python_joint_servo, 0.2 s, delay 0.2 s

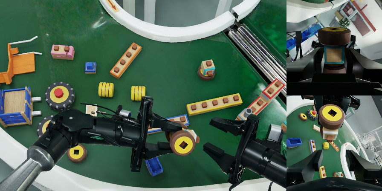R joints 7 82 -52 86 54 21, 318 -66 229, 40 86 -30, 64 -3 77, 52. L joints -18 88 -60 -86 58 -32, 290 2 243, 18 -95 -25, 76 -2 64, 31. Camera 10 22 1019, 42 9 -90, 20 -98 0
right.servo_j([0.131, 1.435, -0.915, 1.499, 0.945, 0.370])
right.gripper.move(0.052)
left.servo_j([-0.323, 1.541, -1.044, -1.503, 1.020, -0.559])
left.gripper.move(0.031)

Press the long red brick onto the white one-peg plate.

right.servo_j([0.313, 1.541, -0.974, 1.559, 0.420, 0.035])
left.servo_j([-0.264, 1.525, -1.019, -1.503, 1.020, -0.856])
left.gripper.move(0.000)
